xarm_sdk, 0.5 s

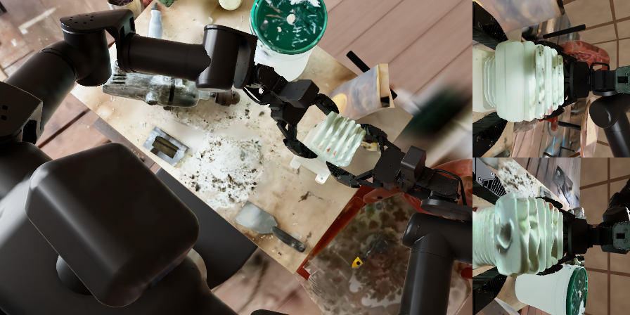R 418 -190 185, -9 89 -45, 100 9 0, 96. L 416 -164 185, 8 -87 -48, -100 -9 0, 96. Camera 160 -88 1017, 10 8 -99, 62 -78 0
right.set_servo_cartesian([418.5, -190.1, 185.3, -179.4, -63.4, 94.9])
right.set_gripper_position(775)
left.set_servo_cartesian([415.9, -164.4, 184.6, 179.7, -61.3, -84.7])
left.set_gripper_position(774)

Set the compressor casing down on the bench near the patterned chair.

right.set_servo_cartesian([427.9, -193.2, 181.4, -182.7, -64.1, 97.0])
right.set_gripper_position(442)
left.set_servo_cartesian([426.6, -167.0, 182.6, 181.8, -62.6, -86.4])
left.set_gripper_position(443)
